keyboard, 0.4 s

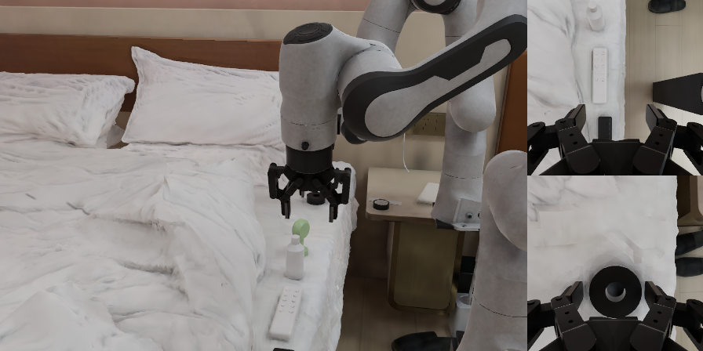R 158 641 1578, 5 98 20, 97 0 -24, 69. L 80 398 896, 5 96 26, 98 0 -20, 68. Camera 734, 0 34 94, 100 0 0

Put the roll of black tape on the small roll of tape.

R> d38 r58 e7 l1 z4
